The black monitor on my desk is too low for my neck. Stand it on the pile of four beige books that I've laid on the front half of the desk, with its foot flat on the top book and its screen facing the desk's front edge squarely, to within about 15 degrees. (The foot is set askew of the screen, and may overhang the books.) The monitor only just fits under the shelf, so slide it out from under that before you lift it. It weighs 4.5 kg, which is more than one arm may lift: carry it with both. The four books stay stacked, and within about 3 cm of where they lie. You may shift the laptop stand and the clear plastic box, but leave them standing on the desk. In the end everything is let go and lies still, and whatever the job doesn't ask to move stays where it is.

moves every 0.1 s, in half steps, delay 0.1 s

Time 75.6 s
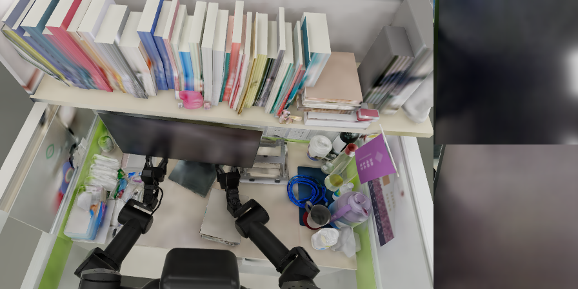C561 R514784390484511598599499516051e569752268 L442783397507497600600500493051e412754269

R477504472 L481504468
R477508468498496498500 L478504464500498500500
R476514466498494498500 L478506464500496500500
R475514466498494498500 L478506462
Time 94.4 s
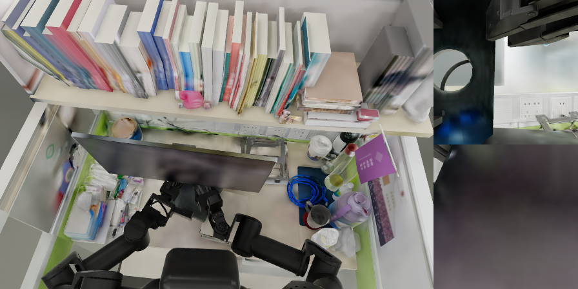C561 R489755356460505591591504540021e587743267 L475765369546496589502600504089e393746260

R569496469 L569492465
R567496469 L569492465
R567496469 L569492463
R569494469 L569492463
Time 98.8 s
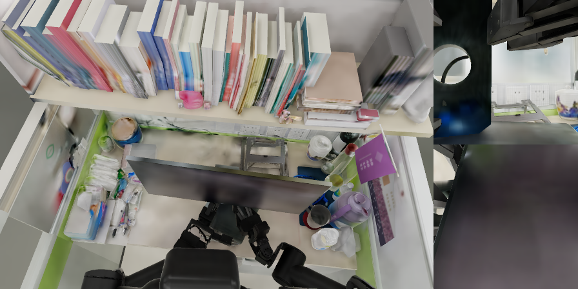C561 R525767339460504592592505540021e609731243 L510776349546495588502600505093e418759253

R501500490500508500500 L492500485500500498472
R496498478500514500500 L483504468500500500470
R497498468500520500500 L475504454500500500485
R496500458498524502500 L470506443500500500492
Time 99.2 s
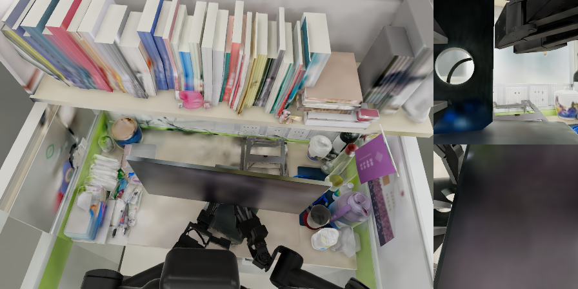C561 R526767336468504595595504532021e608732241 L508776345546494588503600505060e416759250

R496500458498524502500 L470504443
R493498469498516502500 L479504456
R495498474500514500500 L482504466
R500498478500514500500 L483502470
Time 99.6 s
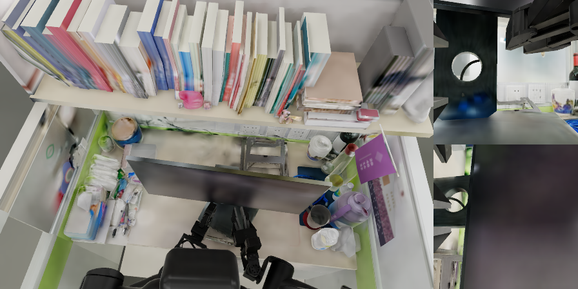C561 R526767329483504598598505517021e605736237 L503776335546494588503600505055e410757244

R496500478500512502500 L483502472
R498498482500510500500 L488500477
R499500486500508500500 L490500481
R499496492 L495500488
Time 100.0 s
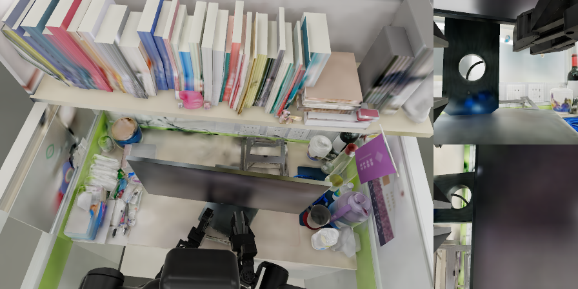C561 R526767325491505599600505509021e602738235 L500777330546494588503600505055e407755240

R497498494500504500500 L495500492
R499498494 L493500493
R499496492500504502500 L493500489
R501496492500506500500e490508485 L493500489
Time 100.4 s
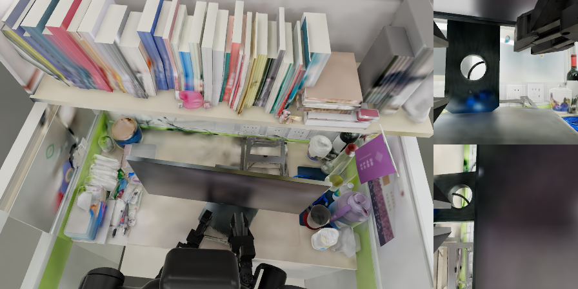C561 R526767324494505600600505506021e601739234 L500777328546494588503600505055e406755239

R497496492e488508485 L493500491
R501496494502506502500 L493500493
R502496498 L495498494
hold
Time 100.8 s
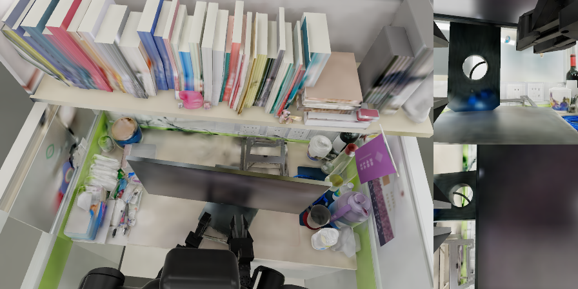C561 R525767322497505600600505503021e600740232 L499777326547494588503600505055e405754238

R502498502
R502496502
R502496502
hold
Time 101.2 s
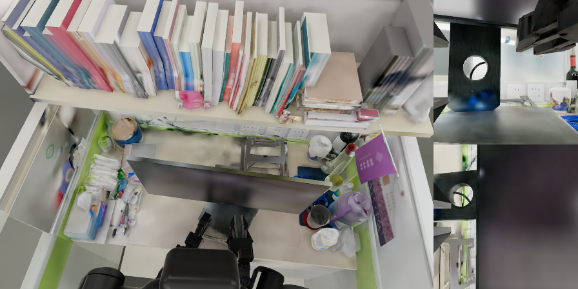C561 R526767322497504600600505502021e600741232 L498777326546494588503600505055e405754238

hold
hold
hold
hold
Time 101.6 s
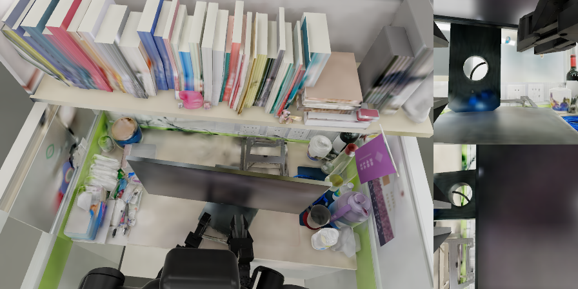C561 R526767322498504600600505502021e600741232 L498777326546494588503600505055e405754238

hold
hold
hold
hold
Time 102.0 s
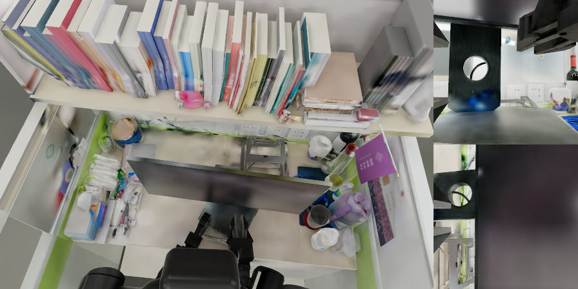C561 R526767322498504600600505502021e600741232 L498777326546494588503600505055e405754238

done
